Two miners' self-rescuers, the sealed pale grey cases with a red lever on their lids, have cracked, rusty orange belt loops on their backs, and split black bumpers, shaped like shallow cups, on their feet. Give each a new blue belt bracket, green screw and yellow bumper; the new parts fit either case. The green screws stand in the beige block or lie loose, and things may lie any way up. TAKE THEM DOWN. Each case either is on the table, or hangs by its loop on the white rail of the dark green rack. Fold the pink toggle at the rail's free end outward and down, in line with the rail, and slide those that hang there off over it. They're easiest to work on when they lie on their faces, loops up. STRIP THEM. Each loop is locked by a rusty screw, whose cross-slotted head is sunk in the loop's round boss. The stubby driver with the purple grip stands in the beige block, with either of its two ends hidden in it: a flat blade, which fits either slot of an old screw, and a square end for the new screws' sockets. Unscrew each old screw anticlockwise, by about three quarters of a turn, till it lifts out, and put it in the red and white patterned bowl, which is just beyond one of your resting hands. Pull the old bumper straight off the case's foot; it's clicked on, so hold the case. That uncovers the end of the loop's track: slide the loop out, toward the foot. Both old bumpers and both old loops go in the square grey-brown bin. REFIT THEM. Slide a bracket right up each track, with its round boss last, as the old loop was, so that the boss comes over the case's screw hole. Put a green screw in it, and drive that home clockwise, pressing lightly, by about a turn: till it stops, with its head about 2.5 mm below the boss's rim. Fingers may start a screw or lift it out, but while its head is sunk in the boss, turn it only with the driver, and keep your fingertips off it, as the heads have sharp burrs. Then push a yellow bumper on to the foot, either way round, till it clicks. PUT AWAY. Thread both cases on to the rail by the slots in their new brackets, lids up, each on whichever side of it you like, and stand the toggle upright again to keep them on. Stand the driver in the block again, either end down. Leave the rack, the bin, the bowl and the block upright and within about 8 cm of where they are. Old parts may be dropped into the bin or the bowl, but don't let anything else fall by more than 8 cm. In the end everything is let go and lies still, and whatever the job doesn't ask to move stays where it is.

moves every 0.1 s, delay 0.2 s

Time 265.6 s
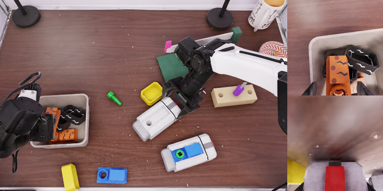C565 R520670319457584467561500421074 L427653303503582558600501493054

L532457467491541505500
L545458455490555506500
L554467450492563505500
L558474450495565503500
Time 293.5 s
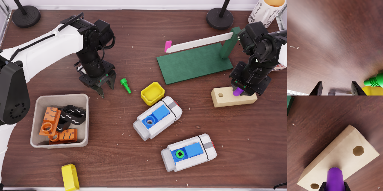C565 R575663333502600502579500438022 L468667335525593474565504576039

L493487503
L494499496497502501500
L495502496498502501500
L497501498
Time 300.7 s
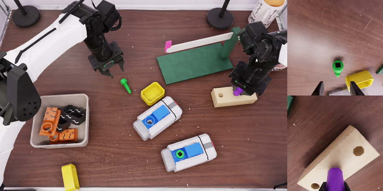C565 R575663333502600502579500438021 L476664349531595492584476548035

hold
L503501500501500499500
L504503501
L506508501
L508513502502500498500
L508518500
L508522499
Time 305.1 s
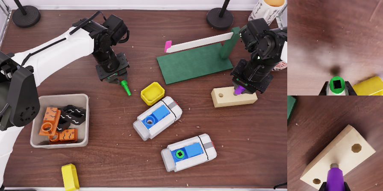C565 R575658333502600502579499438021 L481669341532595499591470528021

R499474494499499500490 L533403483561536484490
R498481495500499500490 L528420484558531486490
R498489495 L526436485555527487490
R498494496 L527441485553524486490
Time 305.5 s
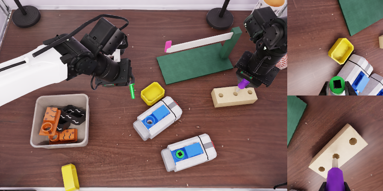C565 R575650334502600503579500438021 L490644329550582528586456473021

R498496497 L526446487552520484490
R498497497 L526449487551518483490
R498498497 L524453487550515481490
R498498497 L523453486549513480490
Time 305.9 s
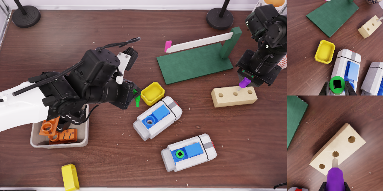C565 R575650334502600502579500438021 L495640318564565540572467438021

R498498497 L521455484547510480490
R499498498 L519454482545509479490
R499498499 L515460486537506480490
L511470491530504483490
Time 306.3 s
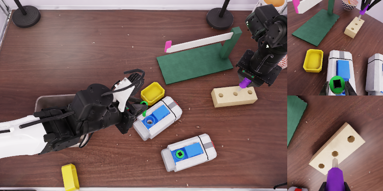C565 R575649333502600502579500438021 L500643309576545547558486420021

L508484498520501488490
L505497500513500493490
L503498501508500495490
L502495502507500496490
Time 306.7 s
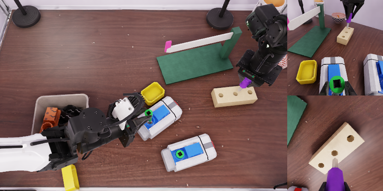C565 R575649333502600501579499438021 L502645305581532549553496415021

L503488503507499495490
L503484503507499495490
L503483503506499495490
L502483504506499495490
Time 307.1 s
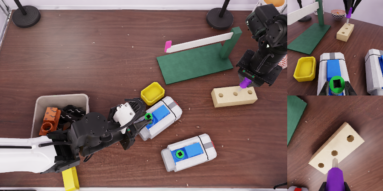C565 R575649333502600501579499438021 L502648305581532549553497415021

L502483504506499495490
L502483504506499495490
L501484503505500495490
L501488502504500496490
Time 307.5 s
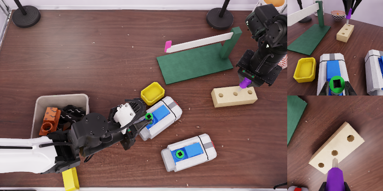C565 R575649333502600501579499438021 L502647305581530550553498415021

L500492501502500498490
L500494501
L500497501
L500497500
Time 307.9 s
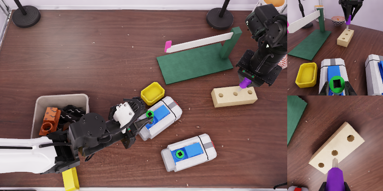C565 R575649333502600502579500438021 L503645305582526551553499415021

L500497500
L500497500
L500497500
L500497500
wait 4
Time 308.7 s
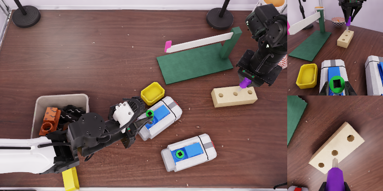C565 R575649333502600502579500438021 L503644305582526551553499415021

hold
hold
hold
hold
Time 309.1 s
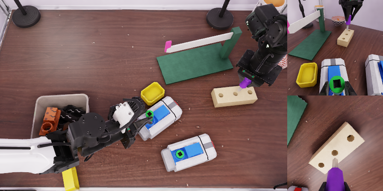C565 R575649333502600502579500438021 L503644305582527551553499415021

L499500502
L498502504500499500490
L498506504
L499511504499499502490
L500515504499499503490
L500520505498499504490
L501524505498499505490
L501526505497499505490
L501524505498499504490
L502522505498499504490
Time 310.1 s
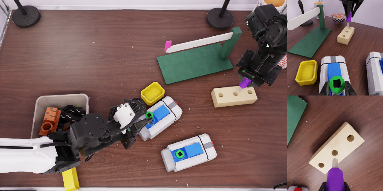C565 R575649333502600502579500438022 L503648305581530550553500415021

L502520505498499503490
L502517505499499503490
L501515505
L501514505499499502490
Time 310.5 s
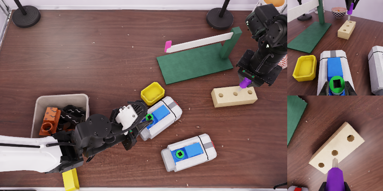C565 R575649333502600502579500438022 L503652306580533550553500415021

L501513505
L501511505
L501510504
L501508504
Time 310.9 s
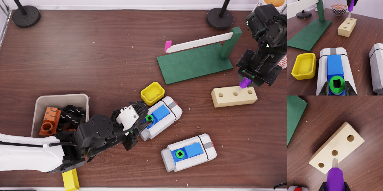C565 R575649333502600502579500438022 L503654306579535550553500415021

L501508504
L501507504
L501507505
L501506504
L501502503
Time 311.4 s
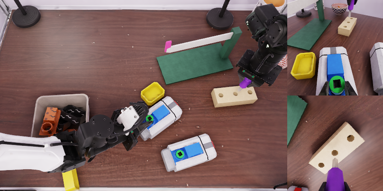C565 R575649333502600502579500438022 L503656306579536550553500415021

hold
hold
hold
L501499501500500500514
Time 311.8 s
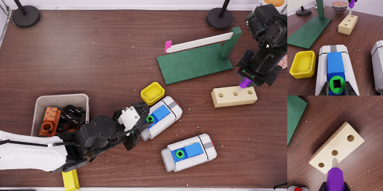C565 R575649333502600502579500438022 L503657306579536550553500415021

L500499501500500500512
L500499501500500500511
L498501500
L498503499
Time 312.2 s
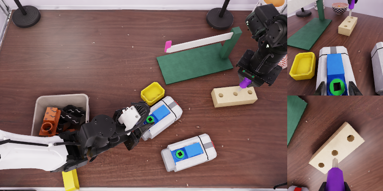C565 R575649333502600502579500438022 L504655306579534550553500416032

L498504499
L498504499
L498504499
L498503499
L498503499
L498503499
L498503499
L498503499
L498502499
L499502499
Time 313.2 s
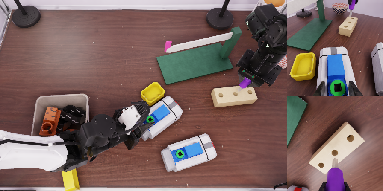C565 R575649333502600502579500438022 L504656307579535550554500416032

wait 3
R501494497500498500490 L497501498499501502500
R502488495498496500490 L496501497498501504500
R496481491500480500490 L494493496497501506500
R489477488501466500490 L493481496497501506500
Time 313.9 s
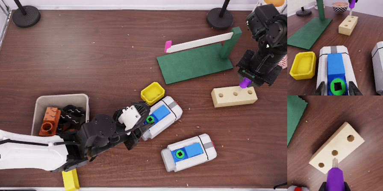C565 R575648333502600502579500439022 L503657306578537550554500416032

R480482479502447500490 L487473491496502508500
R473487473502434499490 L483472487495503510500
R471494468501428498490 L472478477492505515500
R472501463499426496490 L462486468490507520500
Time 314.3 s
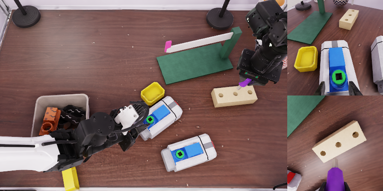C565 R569641329499600507597502475022 L499653304575545548553501416032

R474505462499426495490 L453492461489508523500
R474505462499426495490 L448495458488509524500
R474504463500427496490 L445498458487509525500
R473503464501427496490 L445498456486509525500
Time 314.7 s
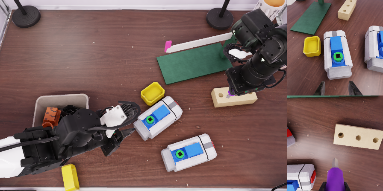C565 R559639318497600508590499544022 L486646296568560542550503414032

R473503465501427496490 L443503454486509525500
R473504465502426496490 L440507451486510526500
R473504465502426496490 L436517448485510527500
R473504465502426496490 L433522447485510528500
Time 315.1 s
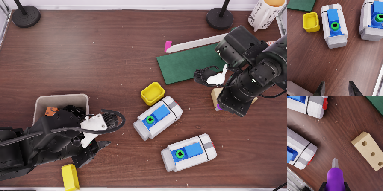C565 R549637307494599510539494592022 L470645285556577531546503411032

R471504466503427496490 L435526449485510527500
R471504465504427496490 L436531449486510526500
R471503465504427496490 L446531457488508523500
R471502466505427497490 L456527465490506519500
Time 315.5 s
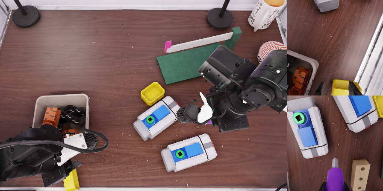C565 R540636296491599509468489594022 L453649273539590518539502408032

R470501468505429498490 L474516478493504511500
R469499469506431499490 L485509486496503506500
R471503476503446498490 L492505490497502503500
R474508483501460497490 L496503491497502502500
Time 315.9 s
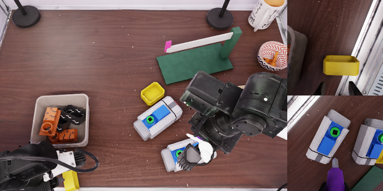C565 R533635285489599507415487551022 L444655266528595511534501406032

R482515492498478496490 L496504491497502503500
R489521496496490494490 L496504491497502503500
R493517498496496496490 L496504492497502503500
R494512498496498497490 L495504493497501503500
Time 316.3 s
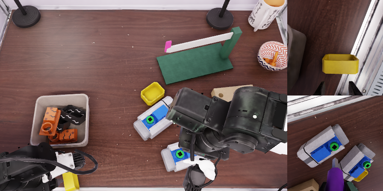C565 R527636281489599506403488522022 L444655265528595511533501406032

R495509498497498498490 L495504493497501503500
R495509498497499499490 L495504493497501503500
R495509498497499498490 L496504493497501502500
R495509498497499498490 L496503495497500502500
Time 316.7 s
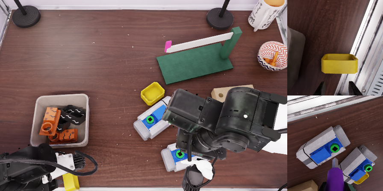C565 R527637281490599506403489522022 L444655265528595511532501405032

R496508498497499498490 L497502497
R497505499 L499501499
R498501499
R498499499
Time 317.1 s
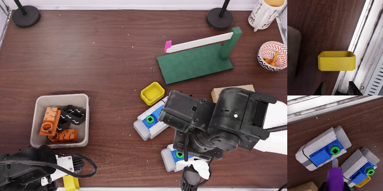C565 R526639281493600504403492521022 L443656263526596508532499405032

hold
hold
hold
hold
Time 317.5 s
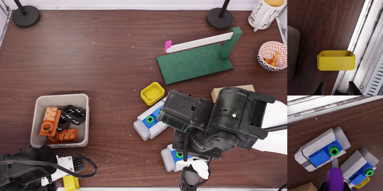C565 R526639281492600504403491521022 L443656263526596508532499405032

hold
R501501500
R500502500
R500506500499499498490
R499509501499498497490
R499511501499498496490
R499510501499498496490
R499507500
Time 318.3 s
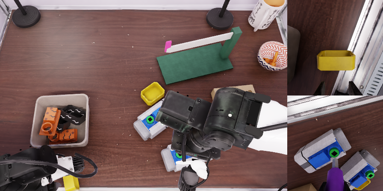C565 R526641281494600502402494520022 L443656263526596508532499405032

R499504500
hold
hold
hold
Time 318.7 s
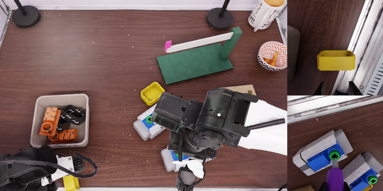C565 R525643281495600501402495519022 L443656263526596508532499405032

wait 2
R501502499
R501503500500500498490
R501504500
R501505500499500497490
R501505501
R501504501
R500503501
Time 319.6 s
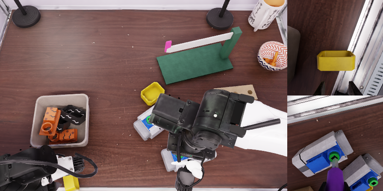C565 R525644281497600501402497519022 L443656263526596508532499405032

R500503501500500499490
R500504501
R500506501499500497490
R500507501499500497490
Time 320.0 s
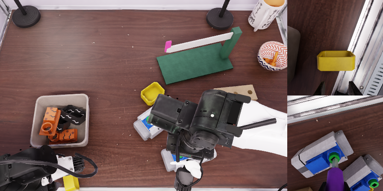C565 R525645281498600500402498519022 L443656263526596508532499405032

R500506501
R500504501500500498490
hold
hold
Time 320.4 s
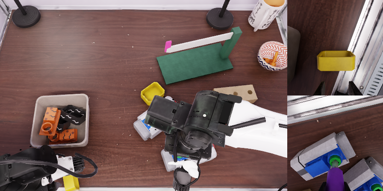C565 R524647281500600499402500518022 L443656263526596508532499405032

hold
hold
hold
hold
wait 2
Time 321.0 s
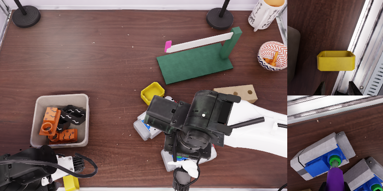C565 R524647281501600499402501518022 L443656263526596508532499405032

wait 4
R500501500499505500490
R499502501499509499490
R500503501500528499490
R500504501500546498490
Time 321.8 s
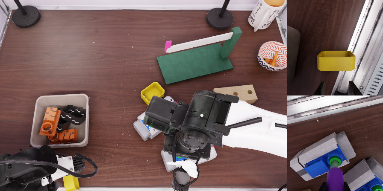C565 R524648281501600499402501519022 L443656263526596508532499405032

R501504501500561498490
R501504500500569498490
R501504500500573498490
R501504500501574498490
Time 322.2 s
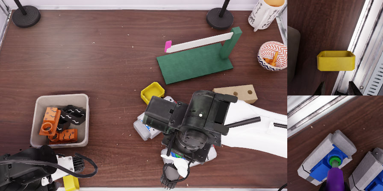C565 R524648281502600499419502559022 L443656263526596508532499405032

R501504500501575498490
R501504500501575498490
R502504500500574498490
R501504499501574498490
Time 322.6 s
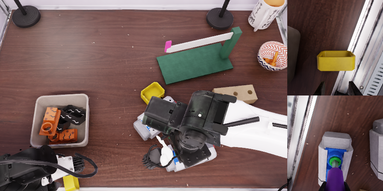C565 R524648280502600499473501596022 L443656263526596508532499405032

R501504499501574498490
R501504499501575498490
R501504499501575498490
R501504498501574498490
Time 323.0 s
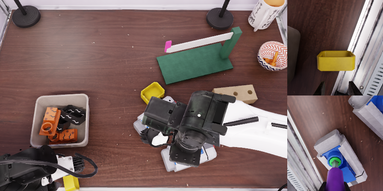C565 R523648281503600499539500592022 L443656263526596508532499405032

R501504499501574498490
R500504499501574498490
R500504498501574498490
R500504498501574498490
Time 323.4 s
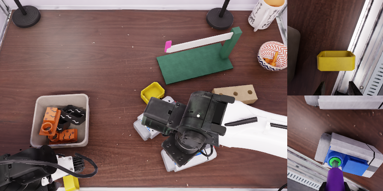C565 R523649281503600499587498549022 L443656263526596508532499405032

R500504499501574498490
R500504499501574498490
R499504499501572498490
R499504499501570498490
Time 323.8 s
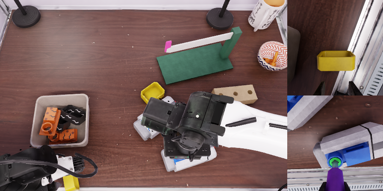C565 R523649281503600499599497484022 L443656263526596508532499405032

R499504499500556498490
R499504499500543499490
R499504499500522499490
R500503499499505499490
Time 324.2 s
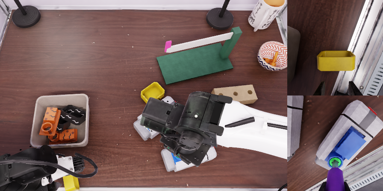C565 R523649282504600499576496435022 L443656263526596508532499405032

R501500499499493500490
R501497499500487501490
R501491499501490504490
R502485498502495506490
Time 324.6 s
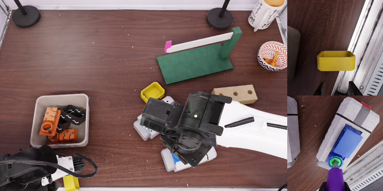C565 R523649282504600499575496433022 L443656263526596508532499405032

R503482498502499507490
R504480498502500507490
R504483498502500506490
R504489498501500504490
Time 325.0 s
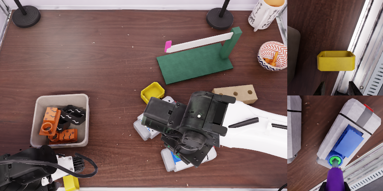C565 R523646281501600500577500436022 L443656263526596508532499405032

R505493498
R505495498
R506495498
R506495498
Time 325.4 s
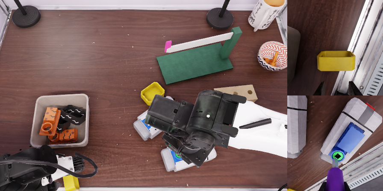C565 R522645282498600501577502436022 L443656263526596508532499405032

R505495498
R503496499
R502499499
R502501499
